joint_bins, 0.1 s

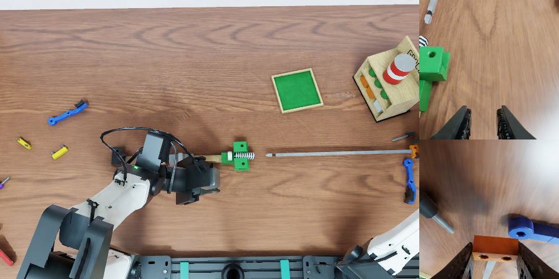R joints -42 132 100 -77 -17 34, 291 -463 42, -3 42 -91, -99 -14 -3, 32. L joints -19 85 28 -9 52 59, 199 49 68, 0 -82 -58, -100 -2 3, 18. Camera 22 31 905, 33 3 -94, 0 -100 -4

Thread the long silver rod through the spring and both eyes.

129 128 127 128 128 128 0 128 128 128 128 128 128 48
